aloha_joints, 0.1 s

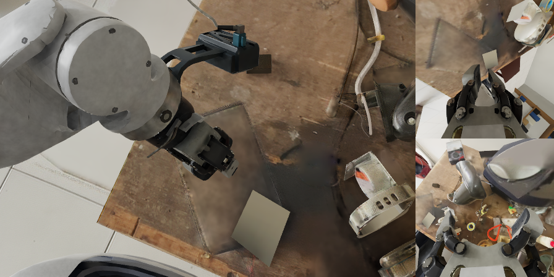R joints -97 -35 122 -107 -18 -24 71, 453 -433 223, 73 33 -59, 40 -92 -1, 126. L joints 62 -84 -45 -98 39 36 -88, 332 -78 78, -4 -51 -86, -27 -82 50, 15. Camera 206 -143 705, 23 15 -96, 33 -94 -7
[1.079, -1.471, -0.778, -1.714, 0.685, 0.635, -1.528, 0.12, -1.689, -0.604, 2.137, -1.863, -0.314, -0.418, 1.244, 1.00]

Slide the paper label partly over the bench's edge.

[1.038, -1.535, -0.689, -1.608, 0.558, 0.660, -1.458, 0.00, -1.689, -0.604, 2.137, -1.863, -0.314, -0.418, 1.244, 1.00]
